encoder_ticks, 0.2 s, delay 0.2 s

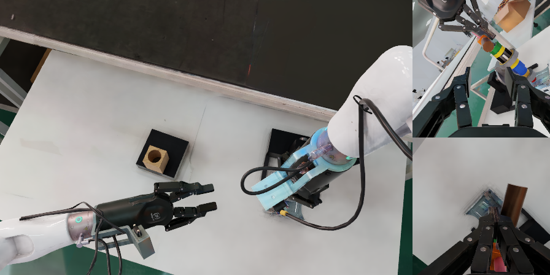R joints 134 -79 -124 53 -46 -84 -11, 394 -127 235, -12 10 -99, 76 65 -3, 0. L joints -42 42 69 -58 -7 70 112, 358 21 226, 40 -92 2, -58 -27 -77, 45. Camera 232 5 931, 34 7 -94, 20 -98 0
3575,1154,636,2649,1520,1087,1927,0,1575,2522,2835,1389,1966,2841,3318,45

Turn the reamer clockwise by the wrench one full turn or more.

3578,1135,642,2647,1494,1151,1927,0,1575,2522,2835,1389,1966,2841,3318,46
